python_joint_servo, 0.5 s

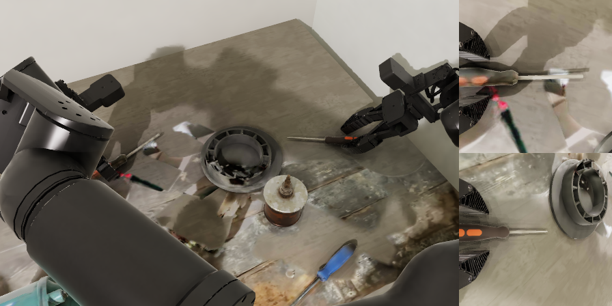R joints -27 -18 16 -84 24 30 76, 537 -125 21, 22 63 -74, 95 -32 0, 47. L joints 86 140 41 -45 63 10 -52, 563 428 17, 12 -21 -97, -87 -49 0, 47. Camera -42 267 784, 61 -12 -79, -19 -98 0
right.servo_j([-0.472, -0.319, 0.272, -1.460, 0.412, 0.530, 1.322])
right.gripper.move(0.047)
left.servo_j([1.497, 2.442, 0.712, -0.786, 1.099, 0.181, -0.904])
left.gripper.move(0.047)

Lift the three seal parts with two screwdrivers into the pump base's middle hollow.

right.servo_j([-0.473, -0.323, 0.276, -1.462, 0.405, 0.533, 1.318])
right.gripper.move(0.046)
left.servo_j([1.495, 2.443, 0.713, -0.788, 1.101, 0.183, -0.902])
left.gripper.move(0.046)
